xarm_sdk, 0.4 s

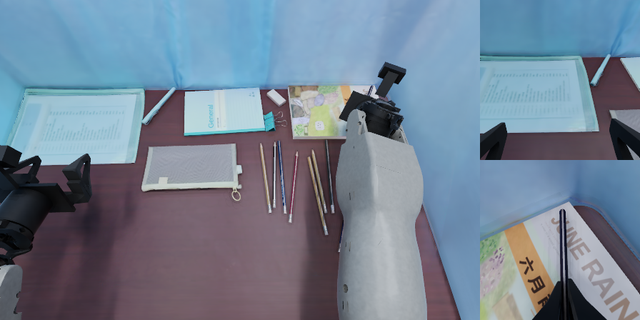R 629 -384 51, 67 -36 -65, -48 -88 0, 6. L 446 256 141, 93 2 -37, 2 -100 -1, 89. Camera 250 -69 553, 43 -1 -90, -1 -100 0
right.set_servo_cartesian([629.0, -383.9, 51.3, -179.6, -49.4, -29.1])
right.set_gripper_position(56)
left.set_servo_cartesian([445.8, 255.6, 140.6, -178.0, -68.2, -1.0])
left.set_gripper_position(842)

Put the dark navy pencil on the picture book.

right.set_servo_cartesian([633.8, -386.9, 39.8, -179.9, -49.7, -29.1])
right.set_gripper_position(0)
